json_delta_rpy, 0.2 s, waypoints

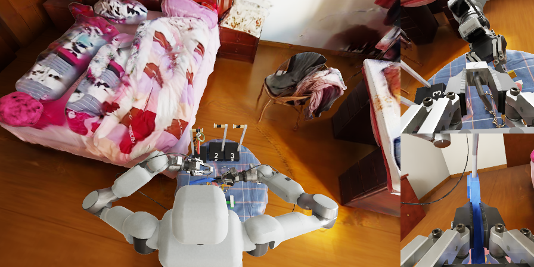R 315 -60 286, -12 99 -7, 96 10 -26, 10. L 341 -43 388, 10 -84 -53, -97 4 -24, 22. Camera -100 -13 1442, 53 2 -84, 2 -100 -1

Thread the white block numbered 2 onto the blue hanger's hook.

{"right": {"position": {"x": 0.6, "y": -0.2, "z": 0.0}, "rotation": {"roll": 0.0, "pitch": -0.2, "yaw": 0.0}, "grip": 0.00}, "left": {"position": {"x": 0.4, "y": 1.0, "z": -0.5}, "rotation": {"roll": 0.0, "pitch": 0.1, "yaw": 0.4}, "grip": 0.38}}
